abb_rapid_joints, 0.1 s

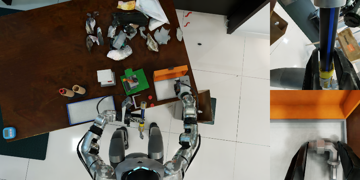R joints -45 -41 18 45 35 36 15, 400 -253 15, 66 8 -74, 12 -99 0, 43. L joints -38 32 -36 16 -67 45 -58, 224 -34 117, -13 -99 -7, -54 1 84, 17. Camera 261 5 1189, 10 -1 -99, -5 -100 0
T_ROB_R: MoveAbsJ [-44.8,-41.2,18.4,45.1,35.3,35.9,15.4], vmax, fine, tool0;
T_ROB_R: g_MoveTo 43.5;
T_ROB_L: MoveAbsJ [-38.4,32.4,-35.8,16.1,-67.1,45.3,-58.1], vmax, fine, tool0;
T_ROB_L: g_MoveTo 17.5;

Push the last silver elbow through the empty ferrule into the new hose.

T_ROB_R: MoveAbsJ [-44.5,-41.5,17.9,44.4,36.0,36.0,16.4], vmax, fine, tool0;
T_ROB_R: g_MoveTo 0.0;
T_ROB_L: g_MoveTo 0.0;
